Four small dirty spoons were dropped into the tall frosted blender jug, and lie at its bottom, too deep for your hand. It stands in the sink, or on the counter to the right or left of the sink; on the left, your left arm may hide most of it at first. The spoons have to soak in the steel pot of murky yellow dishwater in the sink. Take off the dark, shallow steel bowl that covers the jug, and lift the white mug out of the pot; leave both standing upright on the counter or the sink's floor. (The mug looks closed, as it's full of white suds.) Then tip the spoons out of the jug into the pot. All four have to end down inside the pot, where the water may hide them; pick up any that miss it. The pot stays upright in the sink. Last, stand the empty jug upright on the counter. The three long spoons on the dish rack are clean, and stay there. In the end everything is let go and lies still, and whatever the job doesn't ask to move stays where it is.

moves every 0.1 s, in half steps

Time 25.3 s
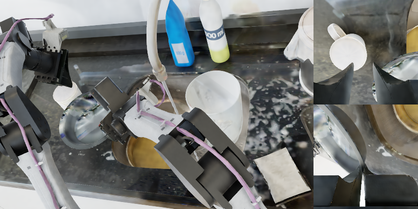C550 R398692383451574547557568454002 L375681428521585548593498462034

R437542486492472500499
R449550485494478499499
R460554485494482499499
R464556488493484497499
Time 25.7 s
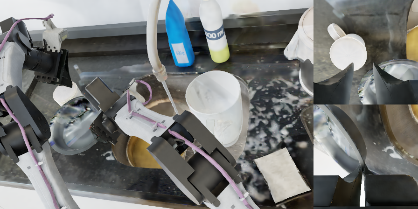C550 R391694382446573541561568459002 L375681428521585548593498462034

R476562485491488496499
R484560485493492497499
R491556486493494497499
R493554487496496499499
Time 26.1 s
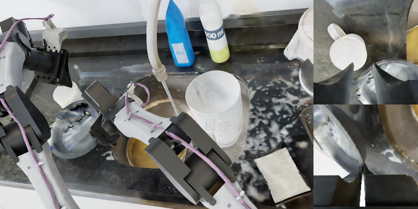C550 R389697382445573540562568461002 L375681428521585548593498462034

R495560485493496497499
R498568482491496496499
R501578479488496492499
R501580477490496492499
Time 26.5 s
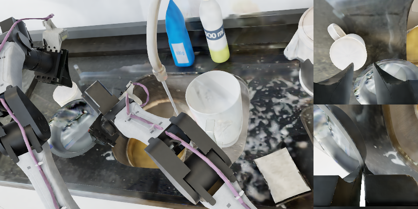C550 R388698383444572540561569462002 L375681428521585548593498462034

R503574479490496492534
R503566479490496494534
R503566477490496492523
R505566476488496492500
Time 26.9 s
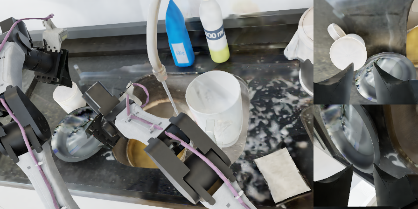C550 R387698383443571541561570463035 L375681428521585548593498462034

R507568476488498491500
R507568476490498490500
R507566478490498490500
R507556484492498492500
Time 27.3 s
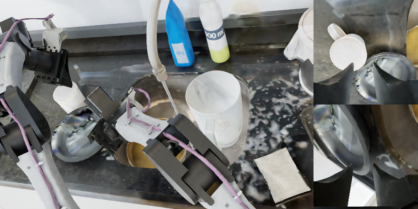C550 R388704381444574537563567461035 L375681428521585548593498462034

R505532493495500497500
R502506500
R498492502
R499490504
